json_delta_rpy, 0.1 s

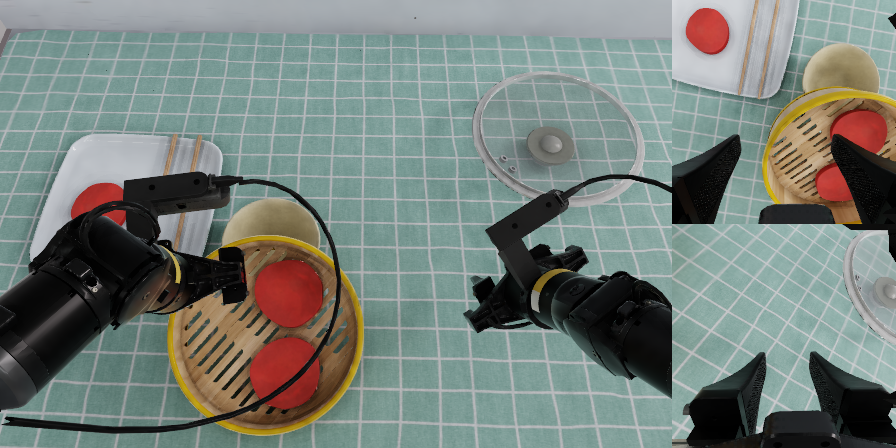R 355 -161 78, 58 15 -80, 50 -84 21, 46. L 308 200 139, 34 5 -94, 17 -99 1, 95. Camera 86 29 683, 48 1 -88, 2 -100 0

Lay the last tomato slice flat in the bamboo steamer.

{"left": {"position": {"x": 5.8, "y": 6.1, "z": 1.7}, "rotation": {"roll": 0.2, "pitch": 0.2, "yaw": -1.2}, "grip": 0.96}}
